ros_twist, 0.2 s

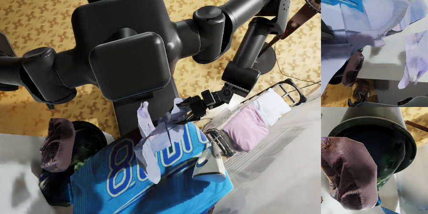R -110 -496 -151, 80 -18 -58, 56 -13 82, 103. L 172 97 179, 8 -96 -28, -100 -8 -3, 41. Camera 270 11 938, -20 6 -98, 27 96 0

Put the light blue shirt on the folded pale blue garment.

right_twist: {linear: {x: 0.000, y: 0.000, z: 0.000}, angular: {x: 0.00, y: 0.00, z: 0.00}}
right_gripper: {position: 0.103}
left_twist: {linear: {x: -0.027, y: 0.056, z: -0.003}, angular: {x: -0.01, y: 0.10, z: -0.02}}
left_gripper: {position: 0.000}
